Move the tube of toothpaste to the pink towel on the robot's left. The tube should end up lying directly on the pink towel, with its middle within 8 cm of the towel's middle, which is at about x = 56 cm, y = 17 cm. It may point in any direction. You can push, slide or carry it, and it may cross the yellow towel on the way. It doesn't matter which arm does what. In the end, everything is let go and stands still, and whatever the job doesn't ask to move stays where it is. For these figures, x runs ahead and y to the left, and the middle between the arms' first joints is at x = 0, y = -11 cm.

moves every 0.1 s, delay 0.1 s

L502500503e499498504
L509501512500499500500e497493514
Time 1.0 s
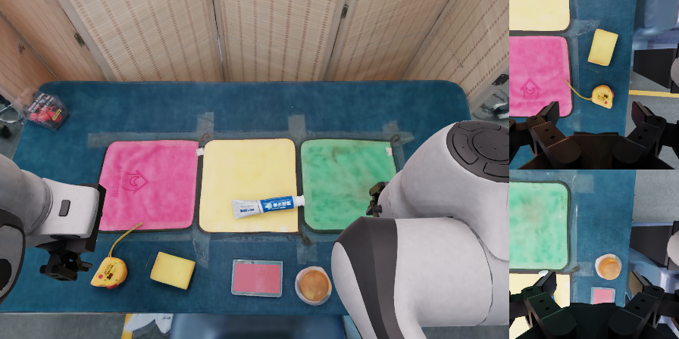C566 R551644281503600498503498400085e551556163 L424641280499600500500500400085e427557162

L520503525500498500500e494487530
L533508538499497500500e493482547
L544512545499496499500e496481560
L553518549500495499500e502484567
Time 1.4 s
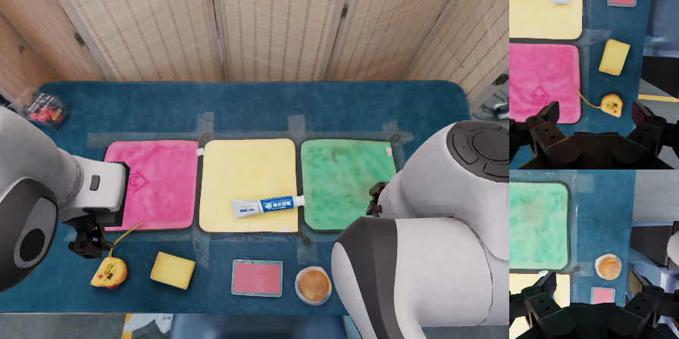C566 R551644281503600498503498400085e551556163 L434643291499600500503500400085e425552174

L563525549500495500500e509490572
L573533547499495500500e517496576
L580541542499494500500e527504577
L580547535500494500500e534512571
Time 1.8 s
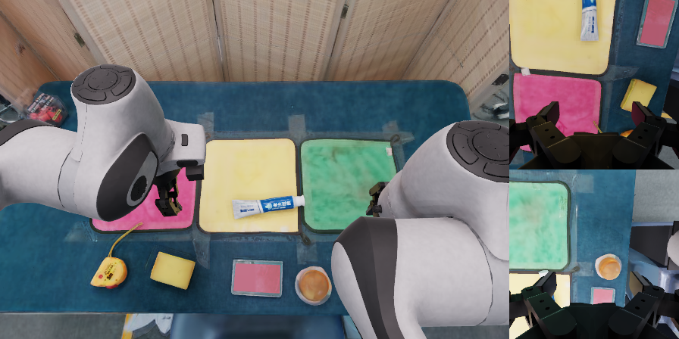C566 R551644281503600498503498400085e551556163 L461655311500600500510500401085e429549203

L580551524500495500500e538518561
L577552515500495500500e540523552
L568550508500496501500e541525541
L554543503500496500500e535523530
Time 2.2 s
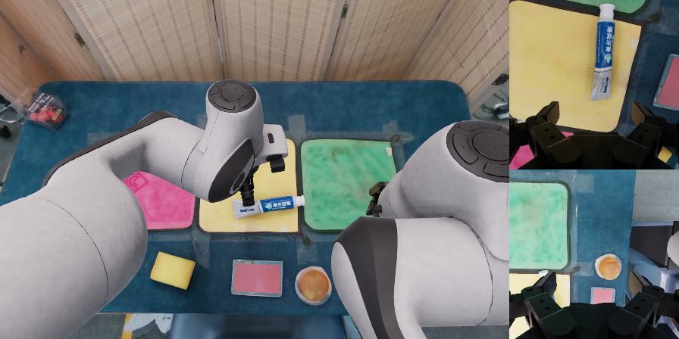C566 R551644281503600498503498400085e551556163 L494677320500600499517499402085e443556228

L537532501500497500500e526519520
L521518500e515511510
L507506501e505504503
L499500502
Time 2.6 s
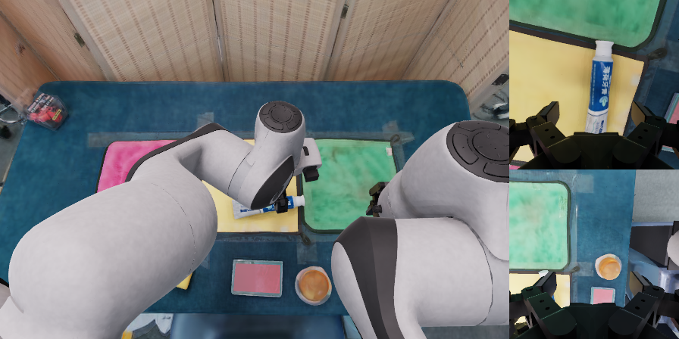C566 R551644281503600498503498400085e551556163 L508688320500600499520499402085e453563236

hold
hold
hold
L501508496500502500490
L502516493500505500490
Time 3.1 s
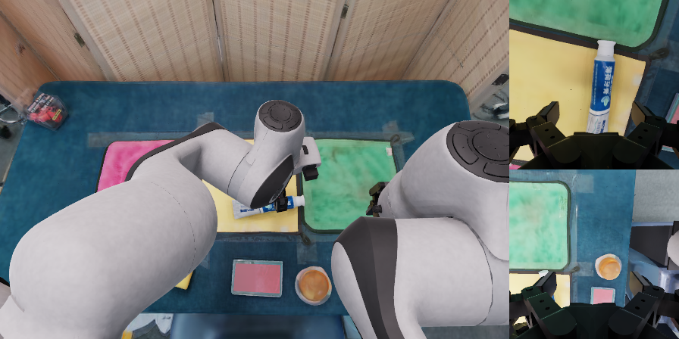C566 R551644281503600498503498400085e551556163 L508689320500600499520499402083e453564237

L503525493500506500483
L502528495501506500490
L501527498501504500493
L501527499
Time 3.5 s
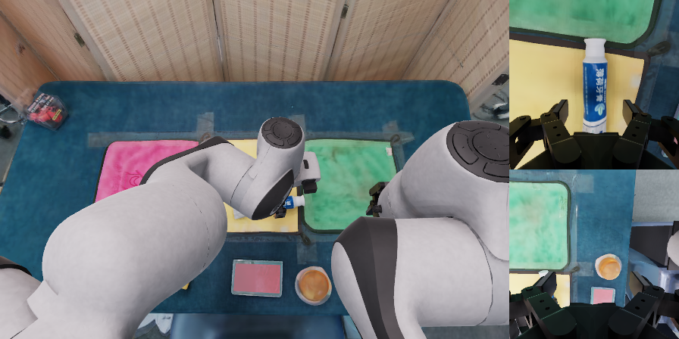C566 R551644281503600498503498400085e551556163 L509698317500600499512499401064e455566239

L501525501
L501524502
L501518502
L501513502
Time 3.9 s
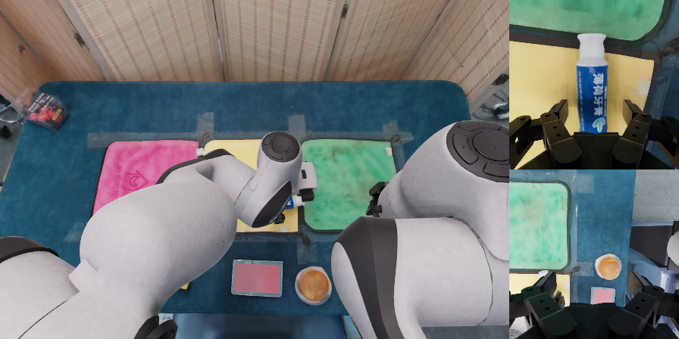C566 R551644281503600498503498400085e551556163 L509708317500600499511499401064e458570243

L501506502500500500460
L500502502500500500460
L500500501500500500460
L500500501500500500460
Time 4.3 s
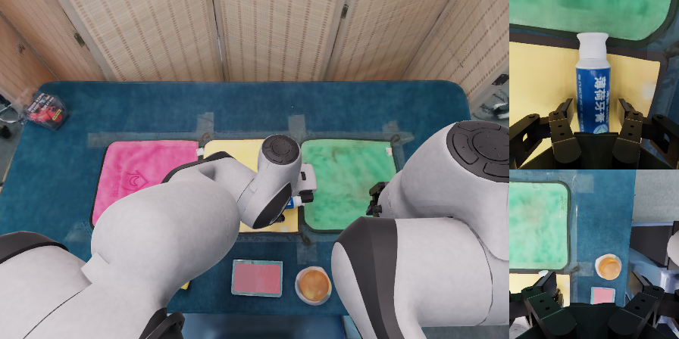C566 R551644281503600498503498400085e551556163 L509710317500600500511500401047e459572244

L500500500500500500460
L500501500500500500465
L500501500500500500465
L500501500500500500465
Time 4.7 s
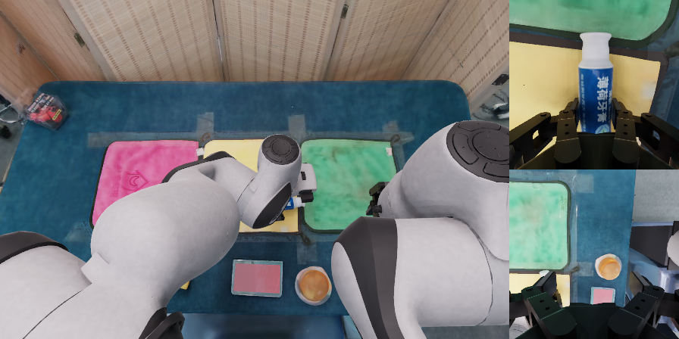C566 R551644281503600498503498400085e551556163 L509710317500600500511500401035e459572244

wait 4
L500493500
L500485500
L499471501
L497462500
L492462500
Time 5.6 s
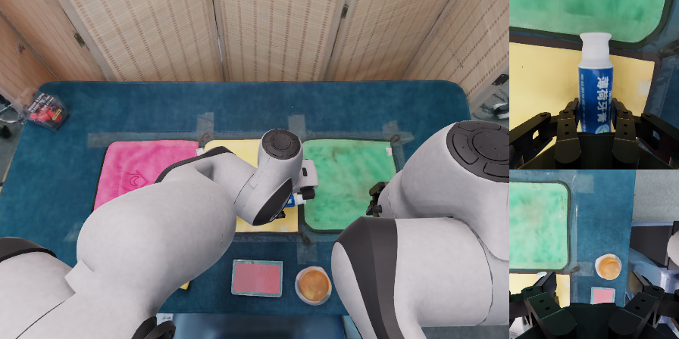C566 R551644281503600498503498400085e551556163 L509704317500600500511500401035e457569242

L489466501
L492481501
L497492500
L501501498
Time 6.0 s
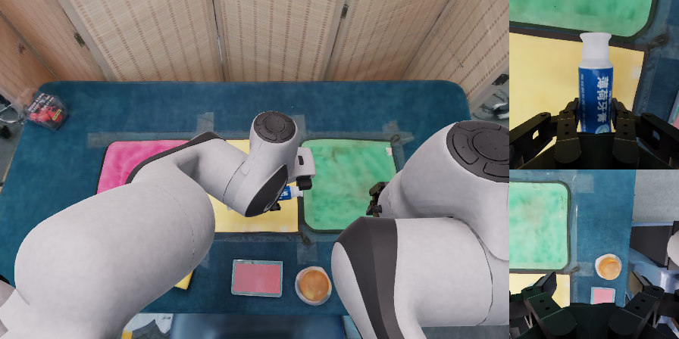C566 R551644281503600498503498400085e551556163 L506693318500600499511500401035e453564237

hold
L501497501
L500497500
hold
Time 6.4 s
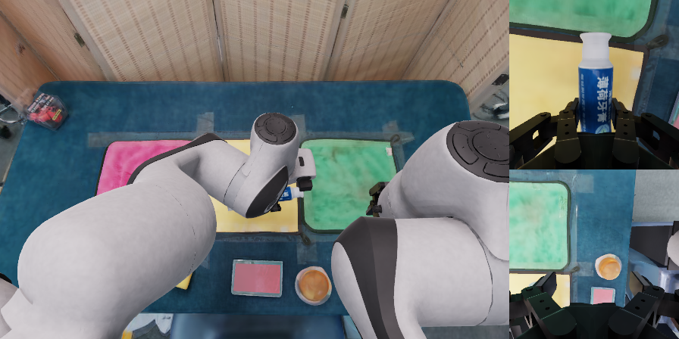C566 R551644281503600498503498400085e551556163 L506693318500600500511500401035e453564237

hold
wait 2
L491495502
L481491505
L471489507
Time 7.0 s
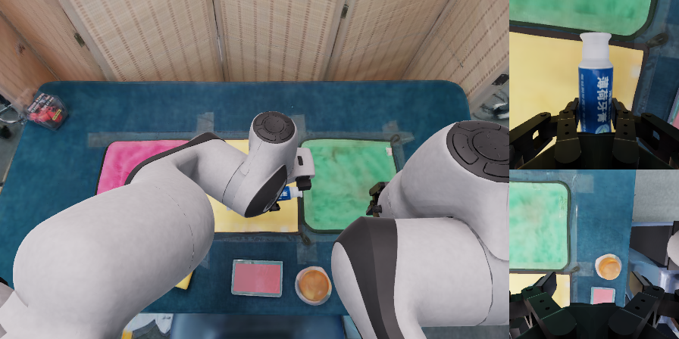C566 R551644281503600498503498400085e551556163 L504692318500600500511500401035e452563236

L468491508
L469495507
L470496507
L469497508
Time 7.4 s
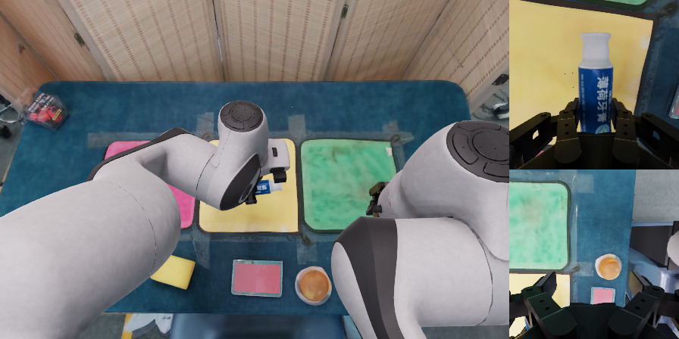C566 R551644281503600498503498400085e551556163 L491689321500600499511499401035e447560234

L468499508
L468500508
L469501508
L469500509
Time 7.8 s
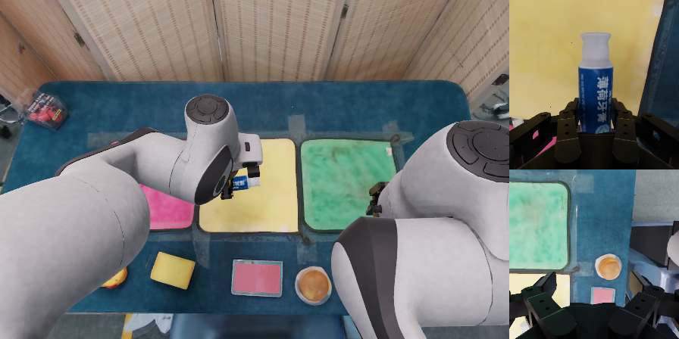C566 R551644281503600498503498400085e551556163 L477688324500600499511499401035e442559233

L469500509
L469500509
L469500508
L469500508
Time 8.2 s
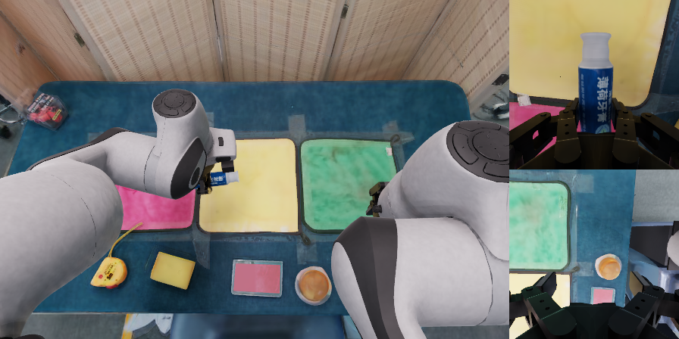C566 R551644281503600498503498400085e551556163 L464688327500600499511499401035e439558234

L468500508
L469501509
L469502509
L469504509
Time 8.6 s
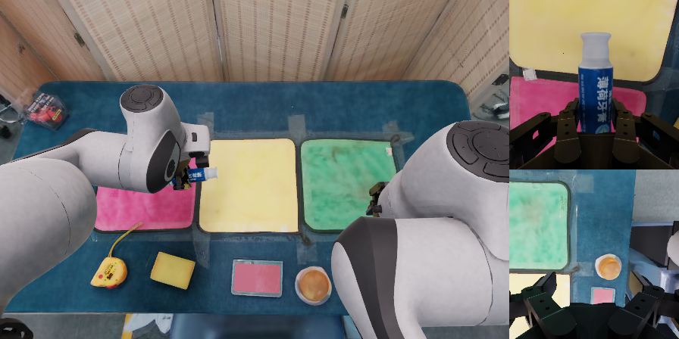C566 R551644281503600498503498400085e551556163 L450688330500600499511499401035e436558234

L469505510
L470508510
L470509510
L471513509
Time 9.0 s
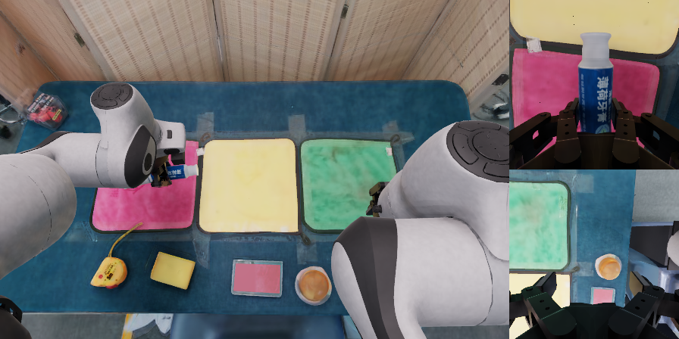C566 R551644281503600498503498400085e551556163 L437690333500600499511499401035e433559237

L472515510
L476521509
L480523508
L489516505
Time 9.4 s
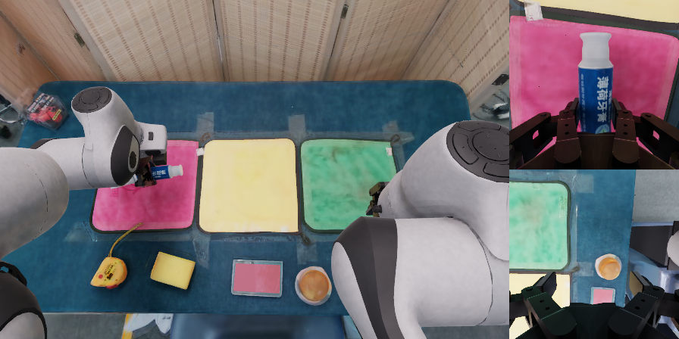C566 R551644281503600498503498400085e551556163 L425697335500600499511499401035e431562242

L494514504
L497513503
L496518503
L496516504
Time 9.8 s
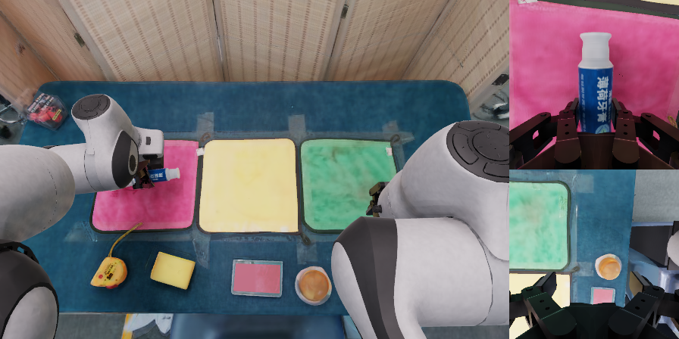C566 R551644281503600498503498400085e551556163 L422703336500600499511499401035e430565246

L499507503
L500505502
L500507501
L500510501
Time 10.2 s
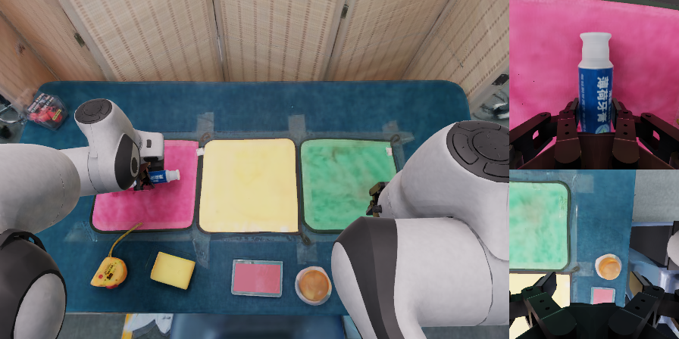C566 R551644281503600498503498400085e551556163 L422706336500600499511499401035e430567249

L500510502
L501508502
L500506502
L500504502
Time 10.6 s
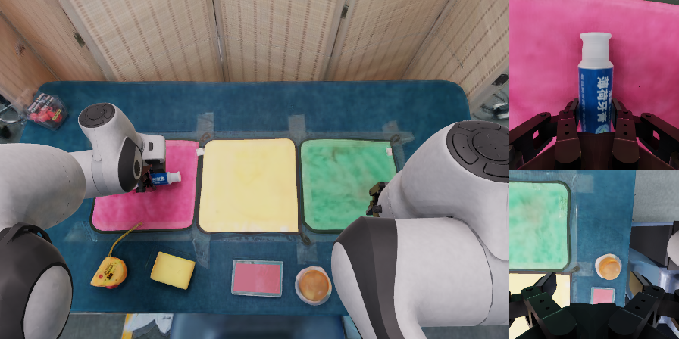C566 R551644281503600498503498400085e551556163 L422710336500600499511499401035e431568251

L500502502
hold
hold
hold
hold
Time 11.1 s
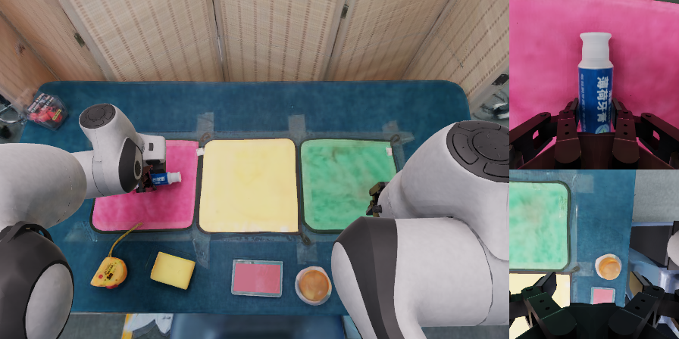C566 R551644281503600498503498400085e551556163 L422710336500600499511499401035e430569251

hold
hold
L500500500500500500523
L500500500500500500523
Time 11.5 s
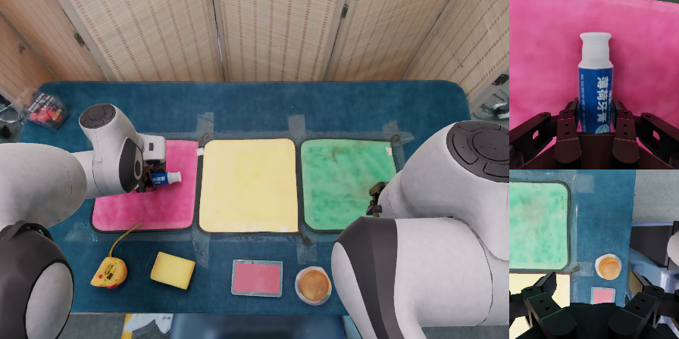C566 R551644281503600498503498400085e551556163 L422710336500600499511499401035e430569251

L500500500500500500523
L500500500500500500516
L500500499500500500508
hold
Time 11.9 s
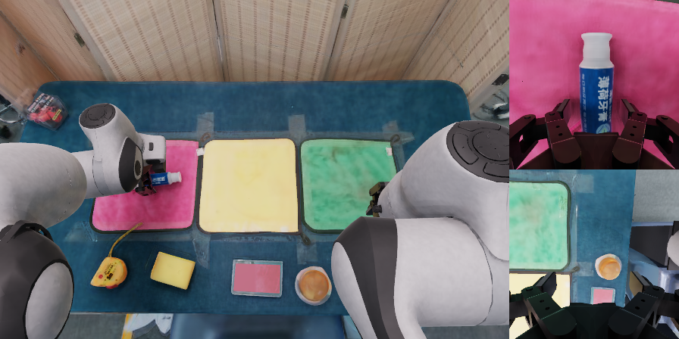C566 R551644281503600498503498400085e551556163 L422710337500600500511500401058e430569251

hold
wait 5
L500491500500500500513
L500482500500500500513
L500467499499500500524
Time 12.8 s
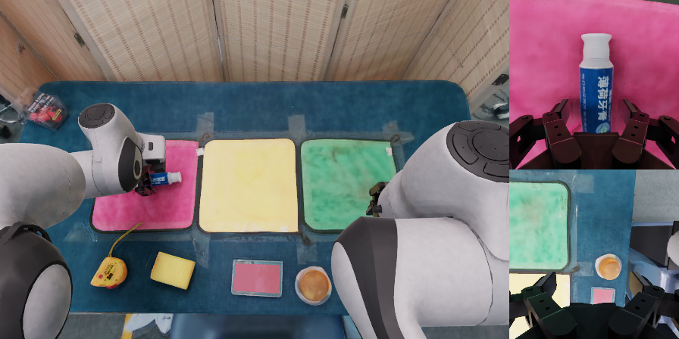C566 R551644281503600498503498400085e551556163 L422708337500600500511500401065e430568250

L499460499499500501515
L499458499500500501514
L500460498500499500506
L499467498
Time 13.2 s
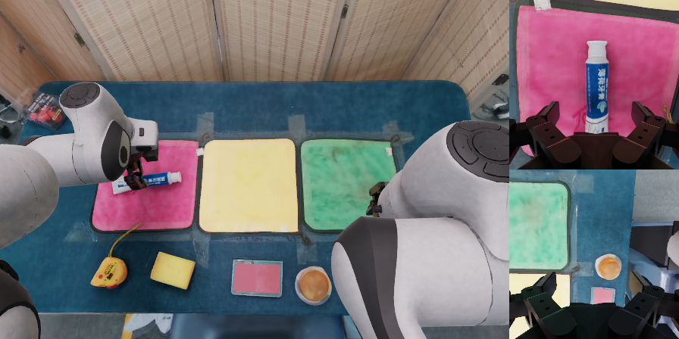C566 R551644281503600498503498400085e551556163 L422692337500600500511500401085e429561241

L499471499
L500486500
L501497499
L500503500
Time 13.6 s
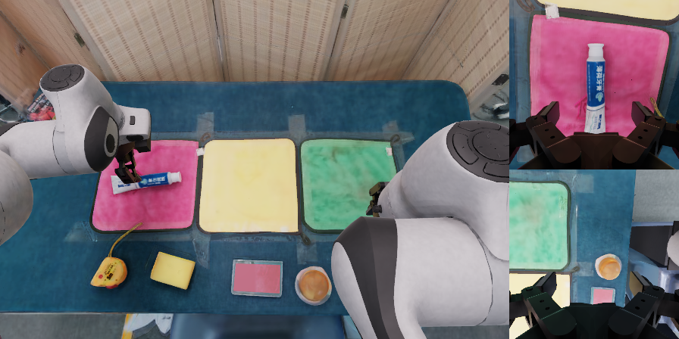C566 R551644281503600498503498400085e551556163 L422682336501600500511500401085e428558235

L499502501
hold
hold
hold
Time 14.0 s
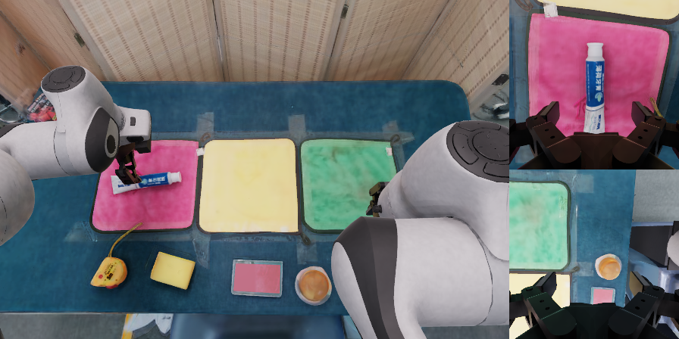C566 R551644281503600498503498400085e551556163 L422682336501600500512500401085e428558235

hold
hold
hold
hold
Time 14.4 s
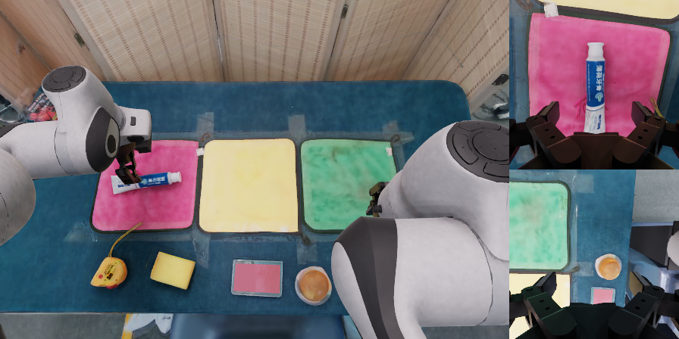C566 R551644281503600498503498400085e551556163 L421683337500600500512500401085e429558235

hold
hold
hold
hold
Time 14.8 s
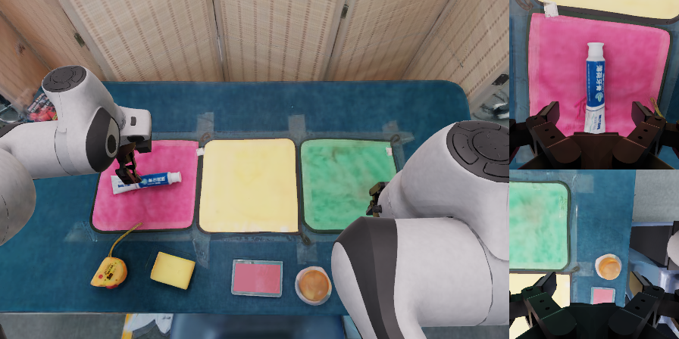C566 R551644281503600498503498400085e551556163 L422683337500600500512500401085e429558235

hold
hold
hold
hold
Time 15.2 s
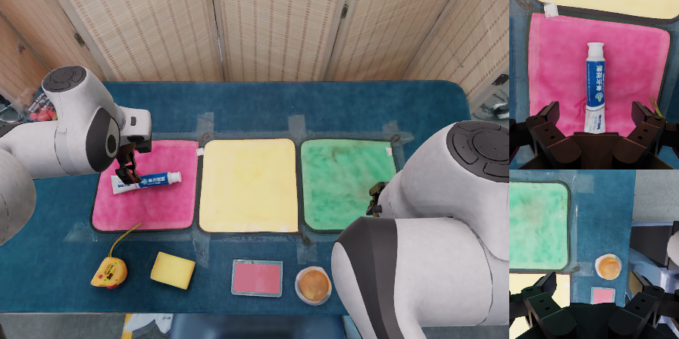C566 R551644281503600498503498400085e551556163 L422683337500600500512500401085e429558235

done
